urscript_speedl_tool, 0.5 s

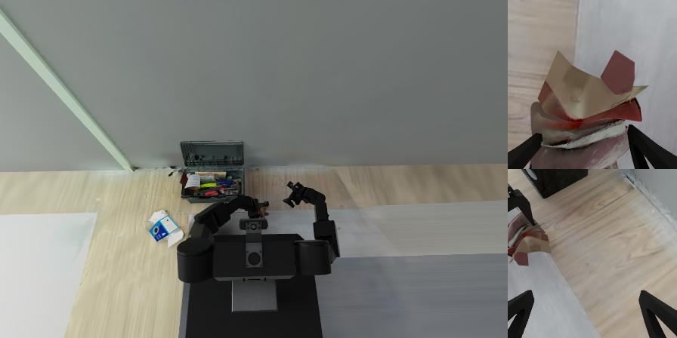R 232 1388 588, -54 76 35, 55 0 84, 98. L 44 1520 523, 35 94 1, 12 -3 -99, 71. Camera 1571, 1 88 48, 100 -2 0

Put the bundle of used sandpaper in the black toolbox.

speedl(in_tool([0.000, 0.000, 0.000, 0.00, 0.00, 0.00]), a=5) # right
rq_move(0) # right
speedl(in_tool([0.037, -0.008, -0.243, 0.09, -0.03, -0.55]), a=5) # left
rq_move(88) # left
